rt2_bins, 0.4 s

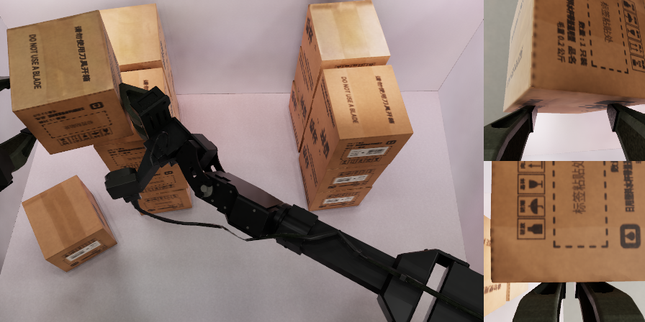R 378 173 471, 74 67 1, -1 0 100, 6. L 344 315 480, 81 -45 -37, -46 -12 -88, 69. Camera 11 1 985, 44 0 -90, 0 -100 0

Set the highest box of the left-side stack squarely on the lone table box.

0 85 189 116 129 127 153 233 86 184 111 133 129 165 0
